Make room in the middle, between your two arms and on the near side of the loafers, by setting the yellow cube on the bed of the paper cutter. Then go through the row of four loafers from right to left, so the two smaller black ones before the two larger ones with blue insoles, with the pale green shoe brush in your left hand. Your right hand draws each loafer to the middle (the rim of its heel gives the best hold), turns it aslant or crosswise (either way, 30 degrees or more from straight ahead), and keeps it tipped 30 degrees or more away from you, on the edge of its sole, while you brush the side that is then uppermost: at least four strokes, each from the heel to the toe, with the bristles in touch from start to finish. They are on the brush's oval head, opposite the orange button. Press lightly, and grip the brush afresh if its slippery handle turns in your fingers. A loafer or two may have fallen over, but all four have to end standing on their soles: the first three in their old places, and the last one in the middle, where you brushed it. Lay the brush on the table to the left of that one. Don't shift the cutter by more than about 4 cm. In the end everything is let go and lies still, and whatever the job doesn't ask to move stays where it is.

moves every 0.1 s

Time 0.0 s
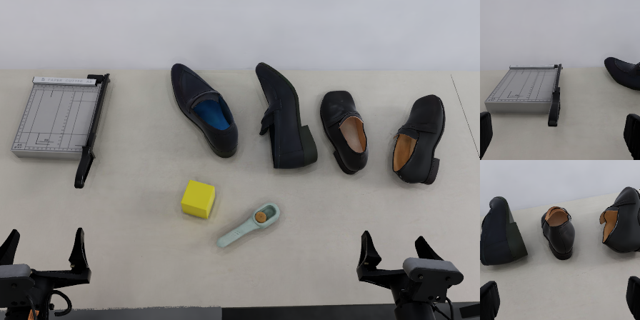C562 R574669301501529596599511496100 L420663301494518598600507505100

L508497503494504498500
L515493507488507495500
L521491511483509494500
L524491513481510493500
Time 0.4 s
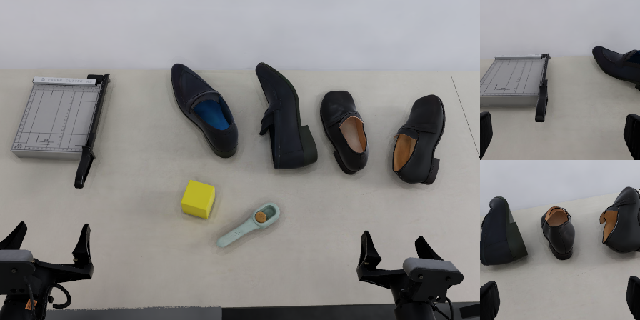C562 R574669301501529596599511496100 L423661303500528596600505499100

L527494516480509493500
L529497518479509494500
L532500520479508495494
L533502521479507497494
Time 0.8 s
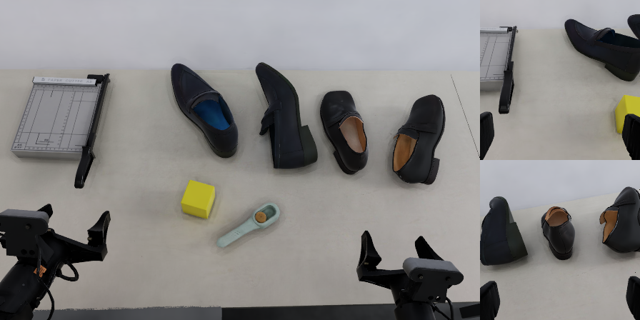C562 R574669301501529596599511496100 L433659309514548586599495487098

L534506521479506500495
L534509522480505501500
L525508516485504501500
L526511514486503502500
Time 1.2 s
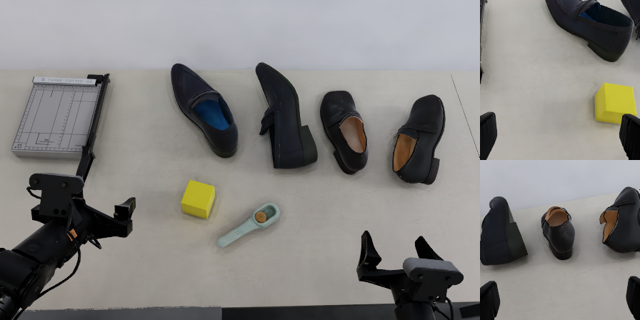C562 R574669301501529596599511496100 L444661317520567572598491481093

L531514514485504503500
L531514513486503503500
L531517512487503504500
L532521511487503505500
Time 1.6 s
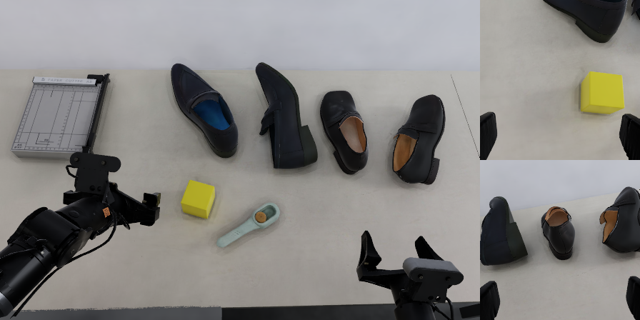C562 R574669301501529596599511496100 L455667321521578559597491478093

L533521511487503506500
L533523509487503507495
L533525507488502507495
L532526505489502507500
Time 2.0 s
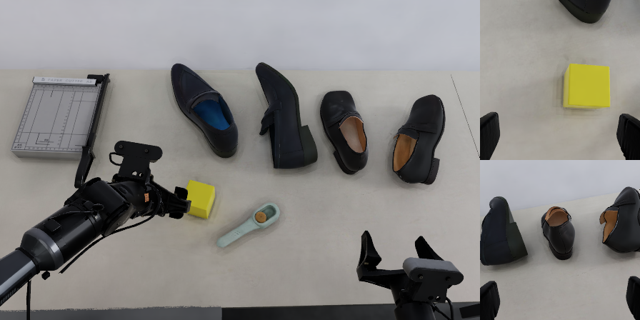C562 R574669301501529596599511496100 L466674325518587547597494475089

L531528503490502508500
L527527501491502508500
L522524500492501507500
L516518500494501506500
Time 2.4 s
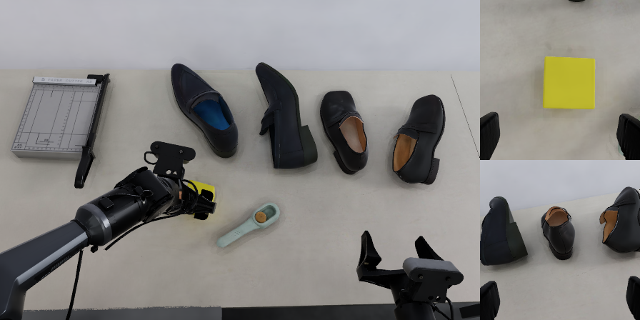C562 R574669301501529596599511496100 L475682326513591538596498473089

L510516502496500504500
L506516503498500502500
L503515503
L504512504
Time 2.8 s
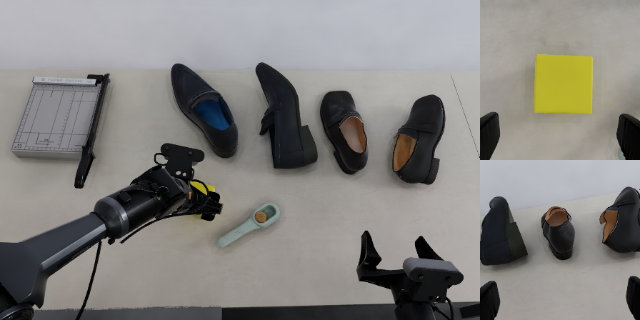C562 R574669301501529596599511496100 L478687327511593535596499473089

L504511503
L503509502
L502509502
L501510502
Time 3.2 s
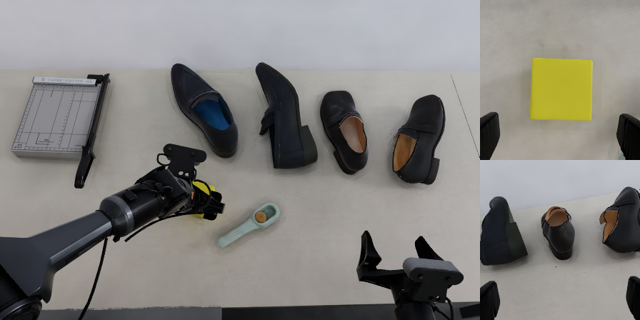C562 R574669301501529596599511496100 L478689328511593535596499473089

L501511502
L500510502
L500507501
L500505500
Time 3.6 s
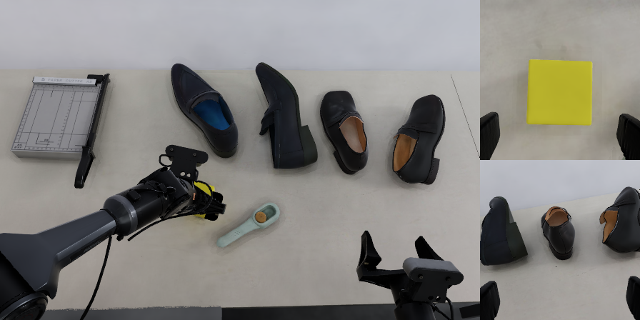C562 R574669301501529596599511496100 L479691328511593535596499472089

L499504500
L499503500
L499503500
L500503499
L500502499
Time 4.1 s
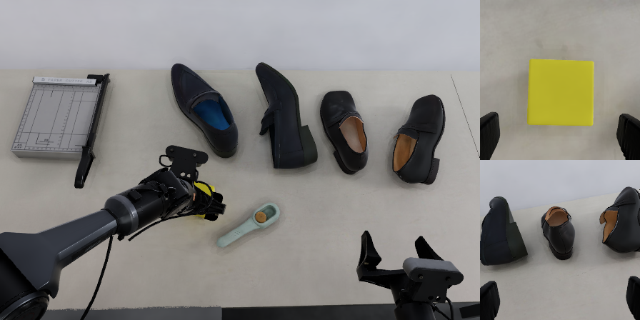C562 R574669301501529596599511496100 L479691328511593535596499473089

hold
hold
hold
L502511505
L503522510
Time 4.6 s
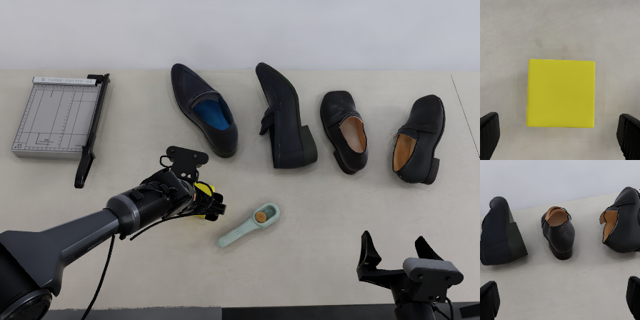C562 R574669301501529596599511496100 L479694329510593535596500472089

L506528514501500499500
L507528517
L506525516
L504521514
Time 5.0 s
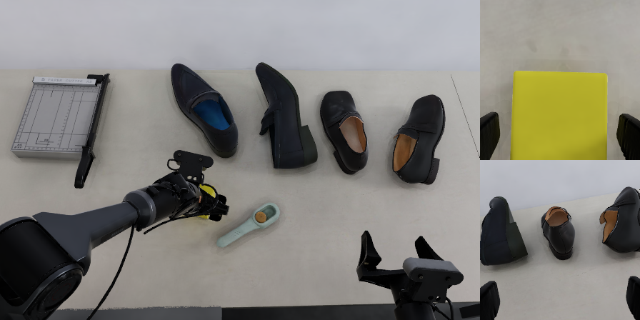C562 R574669301501529596599511496100 L480703332510593535596500472089

L504513512
L504507510
L503503505
L501502501
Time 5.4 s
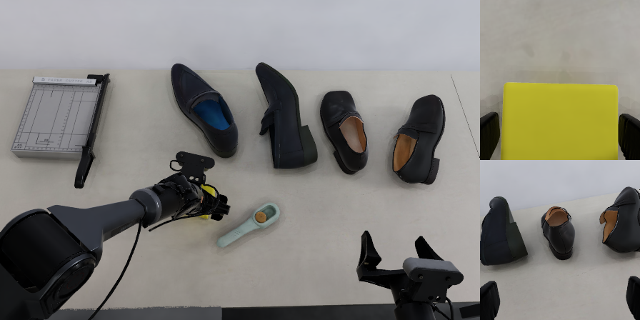C562 R574669301501529596599511496100 L481708334511593535596500472089

L500500500501500500494
L500500500500500500494
L500499500500500500488
L500499500500500500488
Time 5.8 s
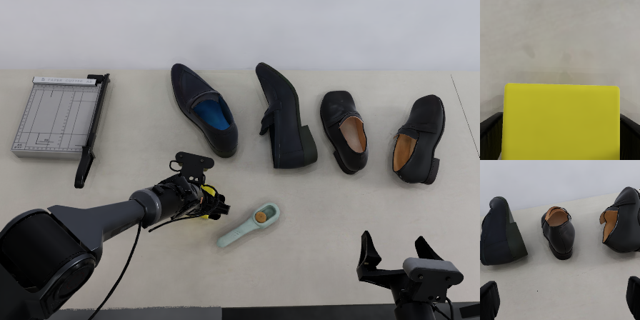C562 R574669301501529596599511496100 L481708334511593536596500472077

L500499500500500500488
L500499500500500500488
L500499500500500500488
L500499500500500500488
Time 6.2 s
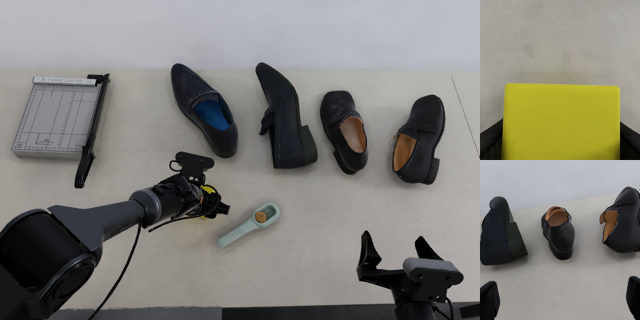C562 R574669301501529596599511496100 L481708334511593536596500472061

L500500500500500500488
L500500500500500500494
L500499500500500500494
L500495500500500500494
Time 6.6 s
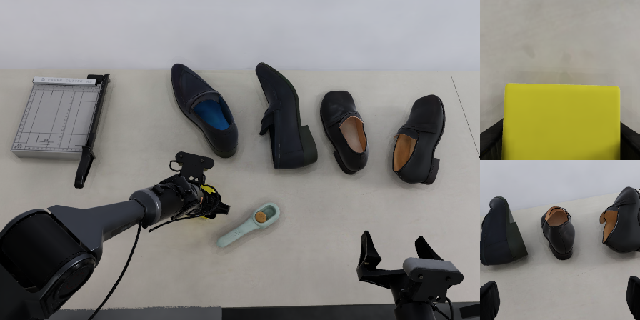C562 R574669301501529596599511496100 L481708334511593536596500472061

L500491500500500500504
L499482500
L500473501
L501466502
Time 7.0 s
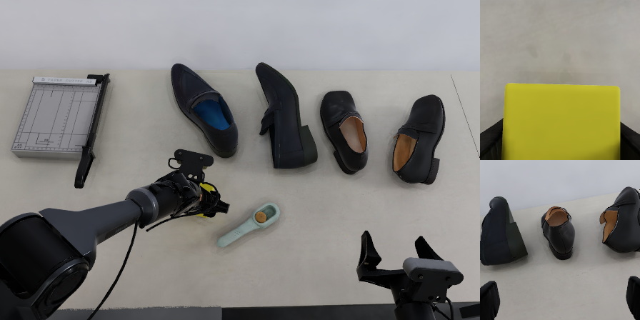C562 R574669301501529596599511496100 L481703334510593535596500472061

L501463501
L501473501
L500485500
L500493500
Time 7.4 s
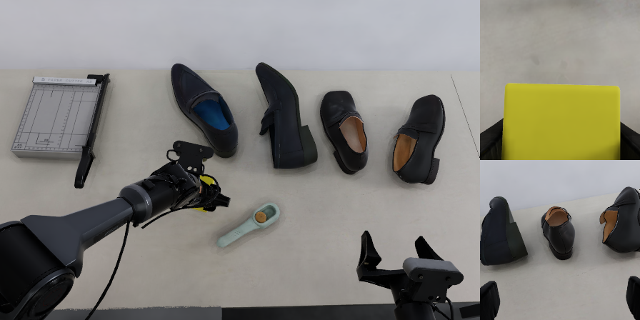C562 R574669301501530596599511496100 L481697334510593535596500472061

L500495500
L501495501
L501495501
L501495501
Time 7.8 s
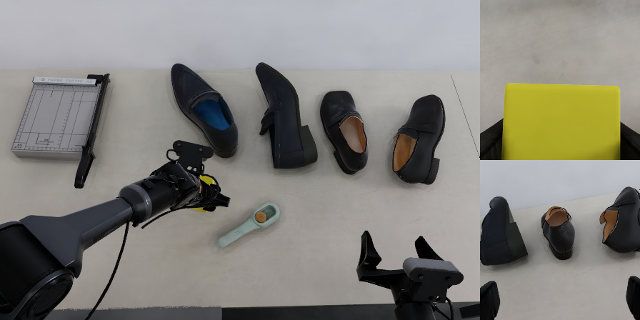C562 R574669301501530596599511496100 L481696334510593535596500472061

L501496501
L501498501
hold
hold
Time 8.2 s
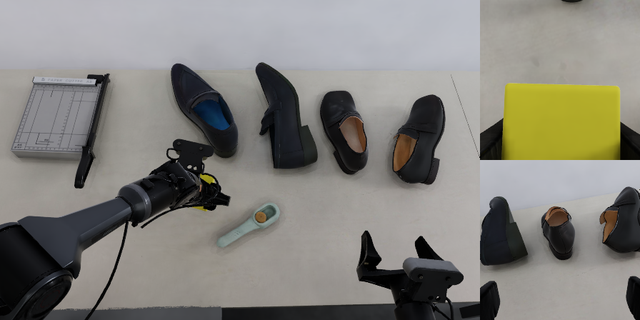C562 R574669301501530596599511496100 L481695334511593536596500472061

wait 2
L488496509500498501500
L477491518500497501500
L468488525500496502500
L475490519500497501500
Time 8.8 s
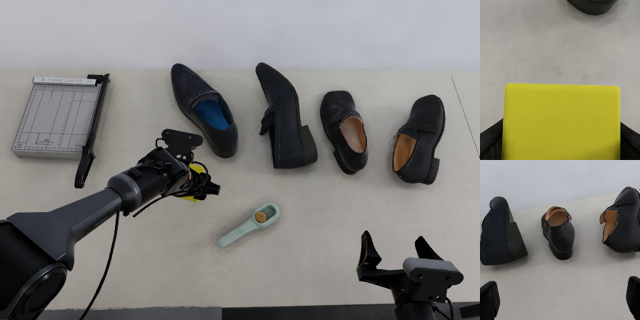C562 R574669301501530596599511496100 L476693339509593536597501475061

L475490517499497501500
L471489518499497501500
L466487521499497501500
L473489516
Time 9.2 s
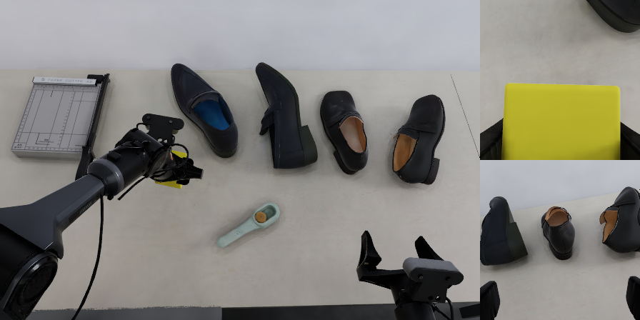C562 R574669301501530596599511496100 L466690345507593535598501478061

L473489514500497501500
L470489515499497501500
L465487518499497500500
L472490514
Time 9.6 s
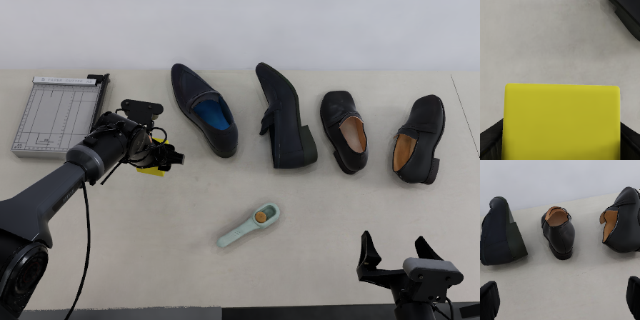C562 R574669301501530596599511496100 L455685351505594535598502482061

L471491513500498500500
L469491514500498500500
L464490517500497500500
L472493514
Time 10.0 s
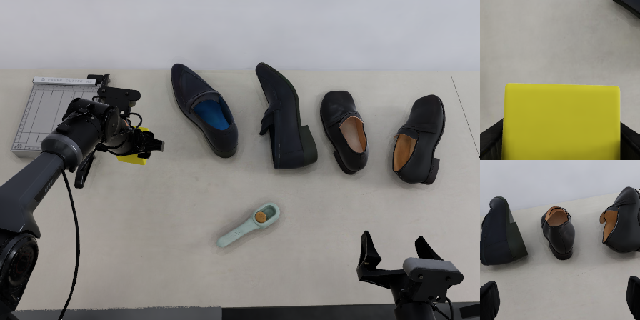C562 R574669301501530596599511496100 L444681356504593536599501485061

L472496514499498501500
L468499515498498501500
L463500518498497500500
L471501514
